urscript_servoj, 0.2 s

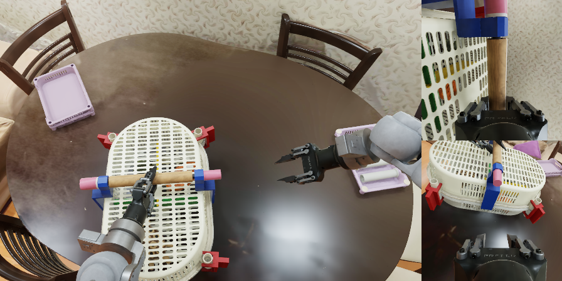R joints 5 -8 -55 113 36 -2 -51, 376 -310 260, 33 58 -74, 94 -21 26, 42. L joints 75 -69 -4 -128 -106 -12 -41, 471 -2 253, 82 -44 -36, 35 -10 93, 30. Camera 66 -25 1026, 50 -16 -85, -30 -95 0
servoj([0.0807, -0.1426, -0.9556, 1.9753, 0.6305, -0.0436, -0.8978]) # right
rq_move(150) # right
servoj([1.3167, -1.2008, -0.0650, -2.2366, -1.8553, -0.2099, -0.7233]) # left
rq_move(180) # left

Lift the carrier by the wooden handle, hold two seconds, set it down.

rq_move(148) # right
servoj([1.3090, -1.2025, -0.0767, -2.2556, -1.8602, -0.2042, -0.6966]) # left
rq_move(255) # left
